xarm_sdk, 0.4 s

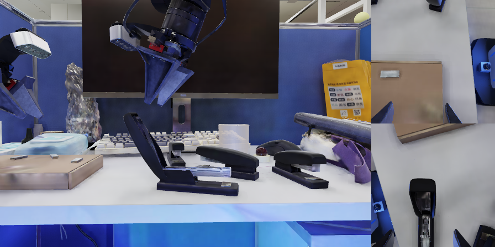R 361 43 143, 8 36 -93, 98 -22 0, 54. L 364 253 118, 1 -71 -71, -100 -3 2, 46. Camera -32 -5 117, 100 1 -4, 1 -100 0
right.set_servo_cartesian([361.1, 43.4, 143.0, 180.0, -21.6, 77.4])
right.set_gripper_position(520)
left.set_servo_cartesian([363.8, 252.8, 117.8, 178.7, -44.9, -87.1])
left.set_gripper_position(446)

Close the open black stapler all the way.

right.set_servo_cartesian([367.4, 80.9, 109.5, 180.1, -20.2, 76.5])
right.set_gripper_position(367)
left.set_servo_cartesian([363.8, 252.8, 117.8, 178.8, -44.9, -87.2])
left.set_gripper_position(447)
